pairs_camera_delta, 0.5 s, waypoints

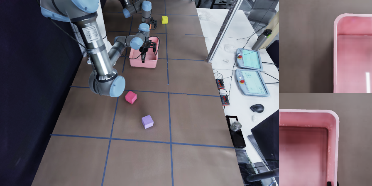R 33 -272 1322, 0 58 82, -8 82 -57, 7. L 57 -528 1502, 0 58 82, -9 81 -57, 7. Camera 1017, 0 -58 -82

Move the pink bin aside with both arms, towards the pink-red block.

R: position x=-5 y=+1 z=+5 rotation rx=-0.1 ry=-0.3 rz=-0.6 grip=-7 | L: position x=-4 y=+3 z=+4 rotation rx=+0.3 ry=-0.4 rz=-0.2 grip=-6
